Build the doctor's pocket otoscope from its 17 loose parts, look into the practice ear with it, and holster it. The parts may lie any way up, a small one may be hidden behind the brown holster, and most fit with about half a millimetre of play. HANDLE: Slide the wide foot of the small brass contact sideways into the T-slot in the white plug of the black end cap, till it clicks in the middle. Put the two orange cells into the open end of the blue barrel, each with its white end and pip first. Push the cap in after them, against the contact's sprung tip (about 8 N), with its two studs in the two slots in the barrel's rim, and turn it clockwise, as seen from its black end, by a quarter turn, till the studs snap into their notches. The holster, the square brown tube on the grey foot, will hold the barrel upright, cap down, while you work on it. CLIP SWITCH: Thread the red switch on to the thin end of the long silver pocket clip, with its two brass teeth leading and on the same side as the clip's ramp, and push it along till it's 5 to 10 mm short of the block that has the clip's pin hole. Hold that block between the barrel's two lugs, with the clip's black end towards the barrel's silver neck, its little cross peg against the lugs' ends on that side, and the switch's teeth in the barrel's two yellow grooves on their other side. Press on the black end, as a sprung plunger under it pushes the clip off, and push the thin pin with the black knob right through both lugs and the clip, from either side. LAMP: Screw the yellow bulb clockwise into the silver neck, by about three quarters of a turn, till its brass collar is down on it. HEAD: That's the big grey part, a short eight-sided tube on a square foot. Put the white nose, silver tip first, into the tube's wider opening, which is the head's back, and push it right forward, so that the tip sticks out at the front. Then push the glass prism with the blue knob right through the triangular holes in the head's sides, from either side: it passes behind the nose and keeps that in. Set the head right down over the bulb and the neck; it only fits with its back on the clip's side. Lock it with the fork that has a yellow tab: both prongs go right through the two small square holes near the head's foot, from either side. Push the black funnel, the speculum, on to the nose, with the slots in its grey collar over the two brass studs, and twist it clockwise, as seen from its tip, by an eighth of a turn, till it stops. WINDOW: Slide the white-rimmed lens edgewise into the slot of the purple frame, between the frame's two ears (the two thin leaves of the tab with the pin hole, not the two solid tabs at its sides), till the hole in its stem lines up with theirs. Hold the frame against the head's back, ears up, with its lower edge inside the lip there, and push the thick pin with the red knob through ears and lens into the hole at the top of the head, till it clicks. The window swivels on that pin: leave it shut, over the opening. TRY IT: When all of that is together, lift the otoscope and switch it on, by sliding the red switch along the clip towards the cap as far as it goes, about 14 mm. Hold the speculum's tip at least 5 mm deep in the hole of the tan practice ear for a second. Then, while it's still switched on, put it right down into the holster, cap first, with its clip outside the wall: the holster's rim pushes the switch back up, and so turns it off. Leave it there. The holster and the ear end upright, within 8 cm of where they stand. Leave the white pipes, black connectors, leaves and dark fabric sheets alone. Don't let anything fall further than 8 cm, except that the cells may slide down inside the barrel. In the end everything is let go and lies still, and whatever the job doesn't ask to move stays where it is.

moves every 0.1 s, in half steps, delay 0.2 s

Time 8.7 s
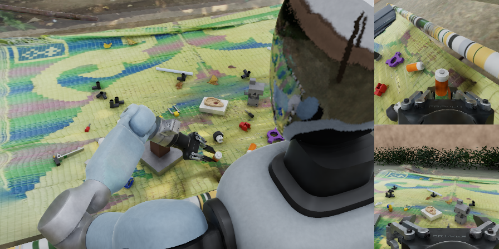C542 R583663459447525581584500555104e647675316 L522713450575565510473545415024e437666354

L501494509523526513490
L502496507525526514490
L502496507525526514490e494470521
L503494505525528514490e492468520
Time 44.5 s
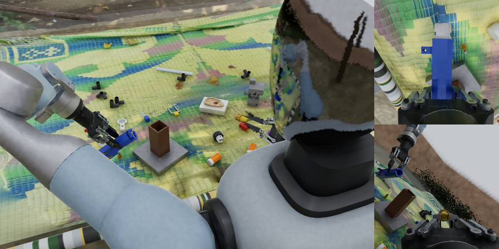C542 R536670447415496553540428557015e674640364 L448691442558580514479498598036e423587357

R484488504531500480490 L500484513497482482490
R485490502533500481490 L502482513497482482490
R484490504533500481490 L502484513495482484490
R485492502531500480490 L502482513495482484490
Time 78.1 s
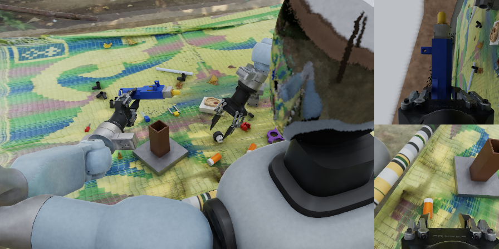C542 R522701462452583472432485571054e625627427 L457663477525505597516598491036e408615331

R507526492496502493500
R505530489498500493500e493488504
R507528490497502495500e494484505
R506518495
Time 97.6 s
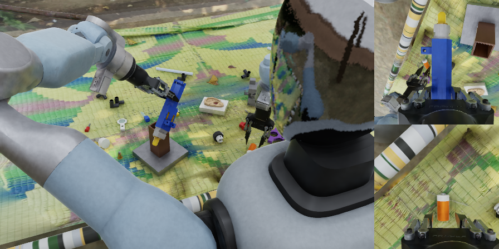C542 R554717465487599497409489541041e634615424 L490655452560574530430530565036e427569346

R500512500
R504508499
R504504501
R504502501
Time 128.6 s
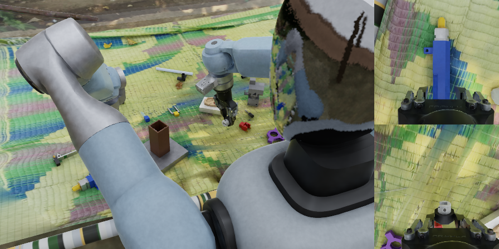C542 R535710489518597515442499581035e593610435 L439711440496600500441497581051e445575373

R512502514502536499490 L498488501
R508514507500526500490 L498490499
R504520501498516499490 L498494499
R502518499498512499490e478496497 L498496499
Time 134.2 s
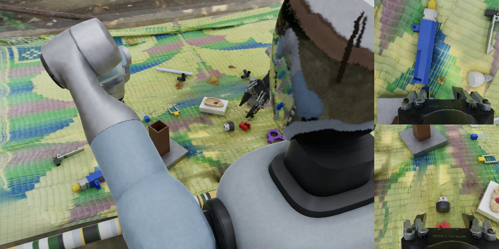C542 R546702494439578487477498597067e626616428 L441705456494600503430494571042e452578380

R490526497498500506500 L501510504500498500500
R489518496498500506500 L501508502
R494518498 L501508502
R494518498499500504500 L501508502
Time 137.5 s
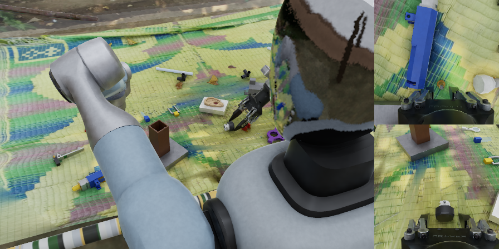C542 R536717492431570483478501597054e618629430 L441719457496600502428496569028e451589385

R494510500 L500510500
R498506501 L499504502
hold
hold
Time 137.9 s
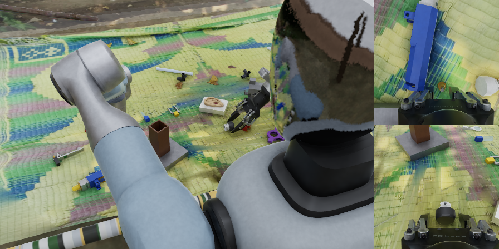C542 R535718491431570483478501597054e617630430 L441721457496600502428496569028e451590385

hold
hold
R502502501501498498460 L500500500500500500472
R500502500501498498460 L500500500500500500472
R500498500500500500460 L500500500500500500483
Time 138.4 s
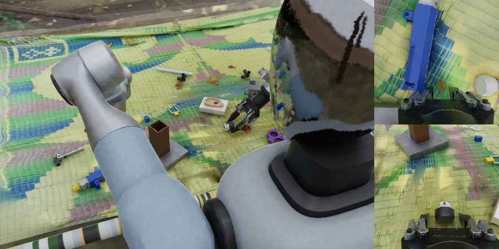C542 R535719492431571484478501597048e617630430 L441721457496600502428495569023e451590385

R500498500500500500465 L500500500500500500490
R500498500500500500465 L498500499500500500490
R500498500500500500465 L498500499500500500490
hold
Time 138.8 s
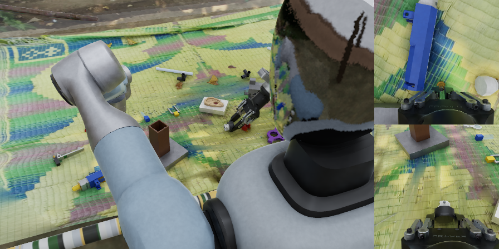C542 R535719491432571483477501597035e617629430 L441721457496600502428495569011e450589384

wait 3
R490464491496500505490 L512456489502502494490
R479430481495498511490 L525414479502504488490
R468430475493498515490 L540412479505506483490
R464450468493498517490 L553440477506508481490
R466466462491496516490 L560458468503508478490
R479480475493498510490 L543470482503506484490
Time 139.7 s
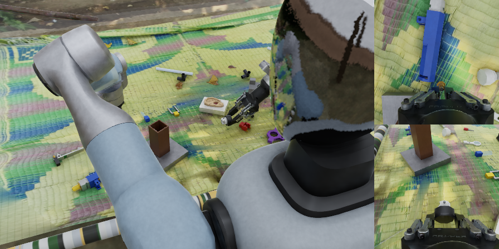C542 R531708488427565481477503597035e620627429 L446708454505600504430500571011e447580378

R479480475492498512490 L542470486503506484490
R473474471491500516490 L555464483504508480490
R469472465490498518490 L563454486505508478490
R479480475494498513490 L545468489502506486490
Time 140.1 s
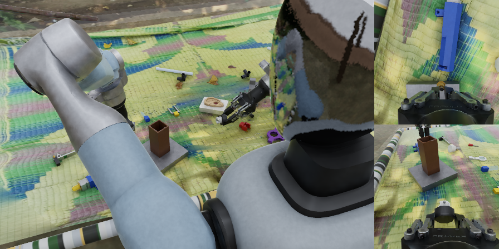C542 R526703482421557476475506597035e622628428 L456701449518598506434508575011e444575373

R480480477492500512490 L545468491504506487490
R477472474491500516490 L555462490505508483490
R473470466490498518490 L561454492506508479490
R482478476493498510490 L544468495502506486490
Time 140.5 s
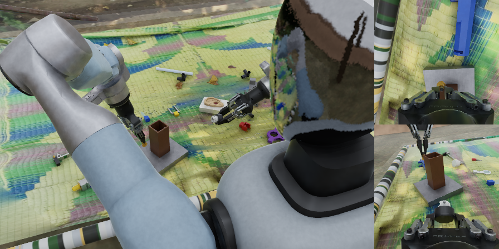C542 R521698478416547473475509596035e624629427 L467694447530595507439513578011e441572368

R486478479493500510490 L544468495502506486490
R480466477491502516490 L557460499505508483490
R477466472490500518490 L563452498506508481490
R484478478492500512490 L543468496504506489490
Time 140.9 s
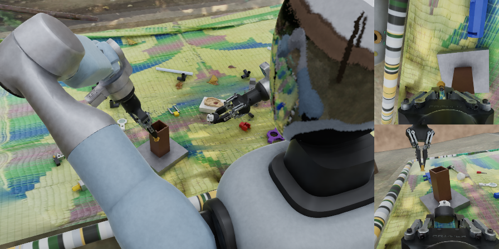C542 R517692473412537471473512596035e626631426 L477687446542591508445518582011e439570365

R487476481492500512490 L542468498506506487490
R485468481491500516490 L554460500507508483490e486506490
R482464476490500518490 L562454502506510481490
R489476482493500510490 L546468501504506487490
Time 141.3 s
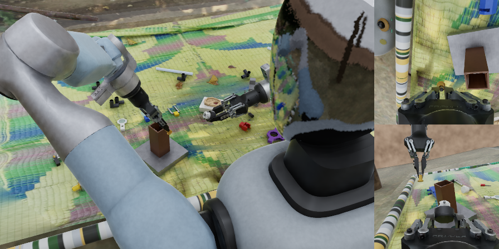C542 R514686469408526469473515595035e628633425 L487679446551585509451520585011e437570363

R487464479489502515490 L558462507505508485490
R480444475484504524490 L584444513509512478490
R485458474488502519490 L570454524508510481490
R490474484492500512490e510520488 L534480525504506489490
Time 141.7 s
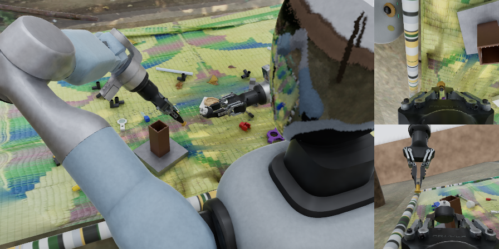C542 R511678465406512469472519594035e629635424 L499670446562578509459522588011e436571363

R495478494495502509490e507518492 L517492526502502492490
R498484493496502507490 L514494523504502495490
R498486493496500507490 L513492519
R497488495496500505490 L512494514501502498490
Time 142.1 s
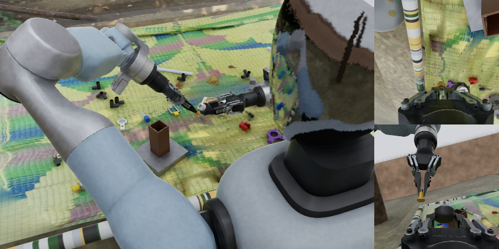C542 R509673462405503470471522593035e631639422 L506665451569572509465523591011e438573366

R497490497497500503490 L510494514501502496490e499514510
R497488497496502505490 L510496514e498514508
R497488497498502506490 L509494513501500496490
R497494495 L508494509
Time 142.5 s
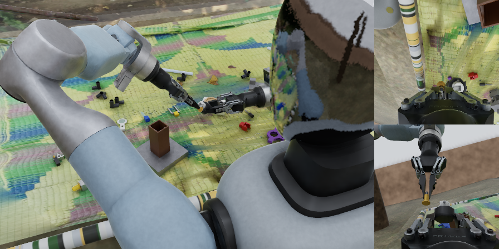C542 R508671461405499470470523593035e632639421 L508664454570571508467522592011e438575368

R498494499 L505498506
L506498502
L504498501
hold
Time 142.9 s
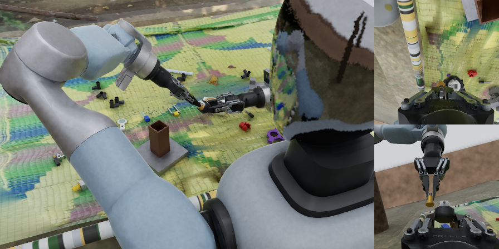C542 R508670460405498470470523593035e632639421 L509664455571570509467522592011e438576369

hold
hold
hold
hold
hold
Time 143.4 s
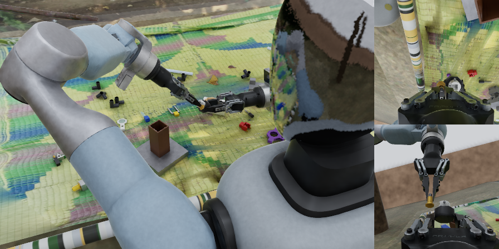C542 R508669461405497470470523593035e632639421 L509664455571570509467522592011e439576369

hold
L503504505
L503506509500498500490
L503508509500496500490
L500504506
hold
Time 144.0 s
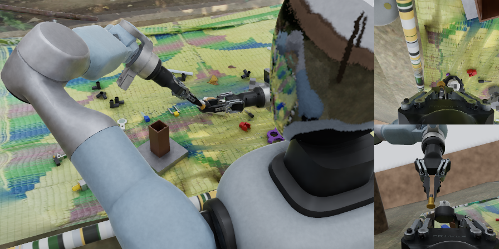C542 R508669461405497470470523593035e632640421 L510664457571570509466522591011e439577370

hold
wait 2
L500502500501498502490
L499502502
hold
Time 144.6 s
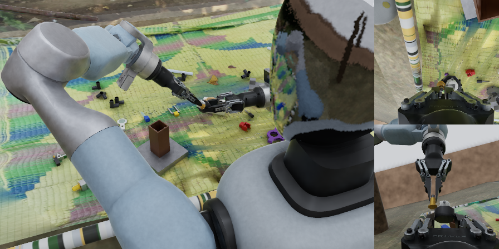C542 R508669461405497470470523593035e632640421 L510665457571570510465522591011e439577370

L497498503
L497500503
L496500505
L497502503
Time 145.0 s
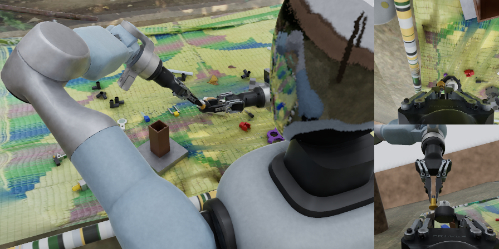C542 R508669461405497470471523593035e632640421 L510665458570570511465521591011e439577370

L496502505
L496502505
L496502507
L495502509
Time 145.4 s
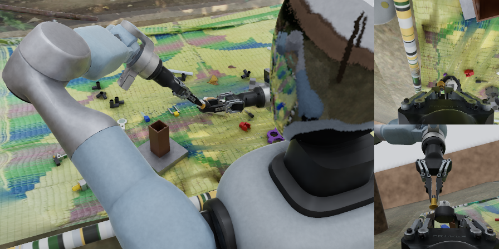C542 R508669461404497471471523593035e632640421 L510665458570570511465522591011e439577370

L494504513
L490504518
R499498496 L490504518
R498498493 L488504519
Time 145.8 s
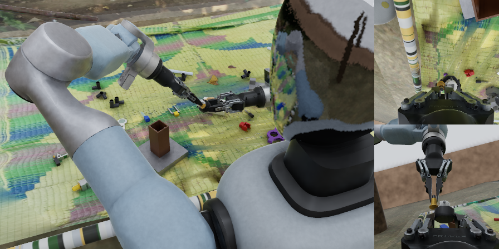C542 R508670462404497471471523593035e632639421 L510665459571570510465522591011e440578371

R499498491 L485506523
R497496489 L485506523
R498496487 L482506524
R496494484 L481506528
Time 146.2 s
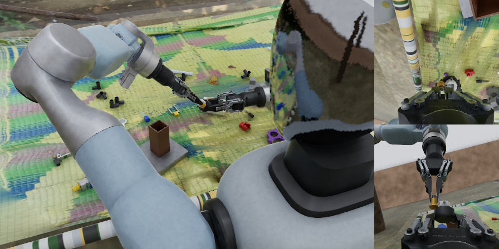C542 R509670463404498472473523593035e632639421 L510666460571570509466523591011e441579373

R497494482499494502490 L500500500500500500490
R496494480499494502490 L500500500
R495494482499494502490 L497500503
R494494486 L496502507
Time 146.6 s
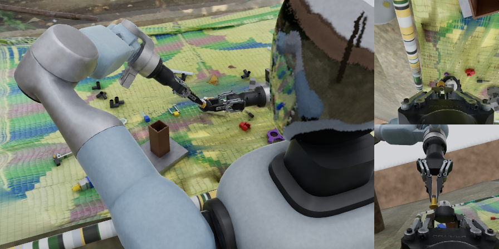C542 R509670463404498473473524593035e633639421 L511666460572569507467524591011e442580374

R494494486 L496502507
R494494486 L498500501
R494494486 L499498498
R494494486 L499498496
R495494490 L500496494503500503490
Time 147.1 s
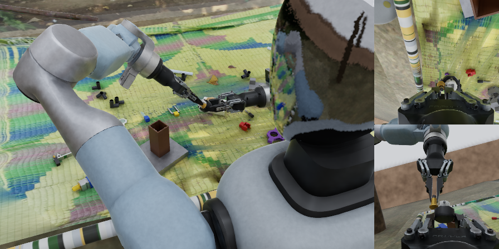C542 R509670462404498472472524593035e633640421 L511666459572569508467524591011e441579374

R495496490 L501496490
R494496492 L501496490
R497498497 L500498494
hold
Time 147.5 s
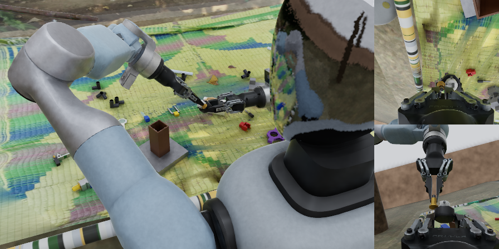C542 R508670461405497470470524593035e632640421 L511665458571570509467523592011e441578372

hold
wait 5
L493500504502496501490
L486502504501494502490
L489502503
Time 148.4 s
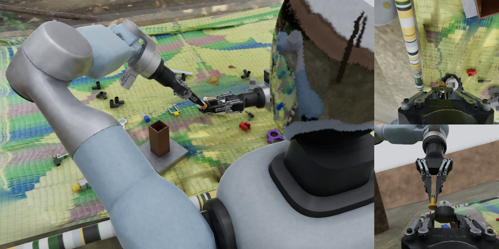C542 R508670460405497470470524592035e632640421 L511665458571570509466522591011e440577371

L494500506
L498502506
L498502506
L499504504
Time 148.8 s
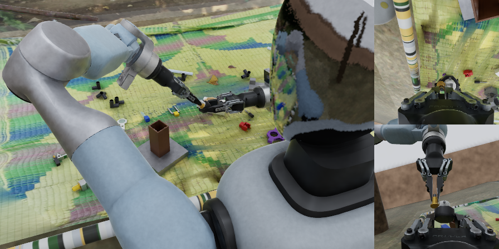C542 R508669461405497470470524593035e632640421 L509665459570571511464521591011e440577370

L499504504
L499504504
L498504506
L497504510
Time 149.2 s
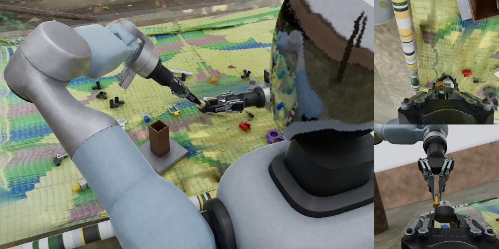C542 R508669461405497470470524593035e632640421 L509665459570571511464521591011e440577371

L495506515
L494506519
L492506519
L492506519
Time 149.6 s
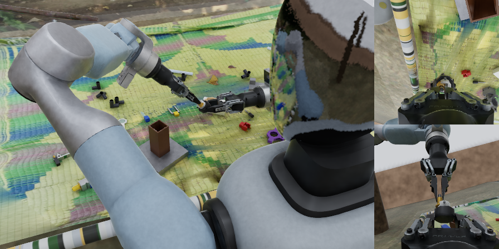C542 R508669461405497470470524593035e632640421 L509666461570571511464522591011e441578372

L492506520
L493506517
L492506519
R500498494 L490506520
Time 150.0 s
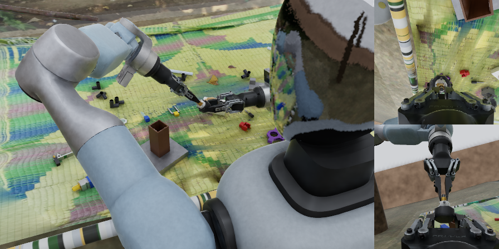C542 R508670461404497471471524593035e632640421 L508666463570570510465522591011e442580375

R500496494 L490506520
R499496489 L487506523e496518505
R497496489 L484508526e496520507
R498494487 L484506524
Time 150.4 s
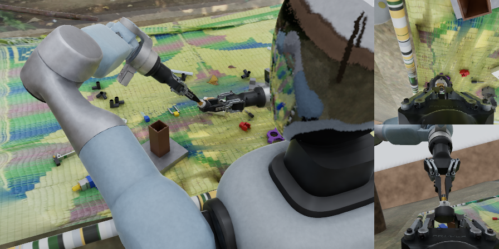C542 R508670462404498472472524593035e632640421 L509667464571570509466523591011e443582376

R497494482 L483506522503494503490
R495494482 L481504519503494503490
R495494482 L481504519503496503490
R496494480 L481504519503496503490
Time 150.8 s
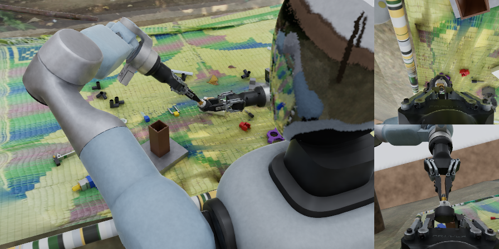C542 R509670463404498473473524593035e632640421 L509667465571570508466524591011e443584377

R498494480 L483506520505494504490
R498494480499494502490 L484506518505494504490
R496492480499494502490 L482504518503496503490
R496492480499494504490 L482504518503496503490
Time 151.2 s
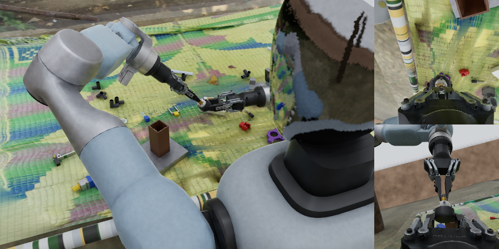C542 R509670463404498473473524593035e632640421 L509667465571570508466524591011e443584377

R496494480499494502490 L482504518503496503490
R496494480499494502490 L482506518505494504490
R496494480499494502490 L482506518505494504490
R498492480499494502490 L485504516503496503490
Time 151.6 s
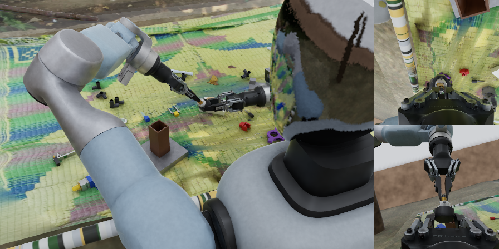C542 R509670463404498473473524593035e632640421 L509667465572569508466524591011e443584377

R498492479499494502490 L484504518503496505490
R496494478499494502490 L484504518503496505490
R496494480499494502490 L482506518503496503490
R494494479499494504490 L480506517503496503490
